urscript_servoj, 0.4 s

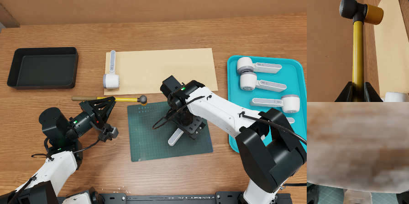R joints 36 112 72 -57 -3 76, 255 -55 29, -12 -2 -99, -65 -76 10, 81. L joints 16 79 17 41 61 100, 312 184 158, 68 -72 -16, -22 1 -98, 13. Camera 65 39 801, 35 2 -94, -1 -100 -2
servoj([0.6370, 1.9512, 1.2606, -0.9908, -0.0492, 1.3253]) # right
rq_move(31) # right
servoj([0.2738, 1.3784, 0.2971, 0.7238, 1.0683, 1.7407]) # left
rq_move(220) # left

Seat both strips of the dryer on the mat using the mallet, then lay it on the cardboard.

servoj([0.5633, 1.9889, 1.3151, -1.0384, -0.1260, 1.2469]) # right
rq_move(30) # right
servoj([0.2314, 1.3940, 0.2906, 0.7268, 1.0722, 1.7622]) # left
rq_move(255) # left
